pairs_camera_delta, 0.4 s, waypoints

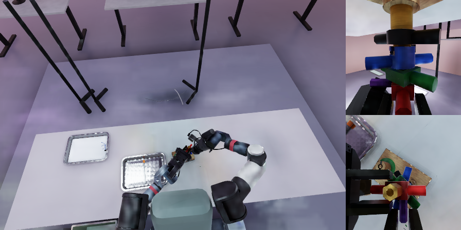R 152 251 1329, -44 40 80, 59 -54 60, 10. L 112 244 1327, 58 -58 58, -81 -49 33, 23. Camera 1422, -2 -53 -85

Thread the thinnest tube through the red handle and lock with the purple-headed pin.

R: position x=-1 y=+0 z=+1 grip=-10 | L: position x=-31 y=+32 z=-16 rotation rx=-6.0 ry=-3.8 rz=-0.8 grip=+22
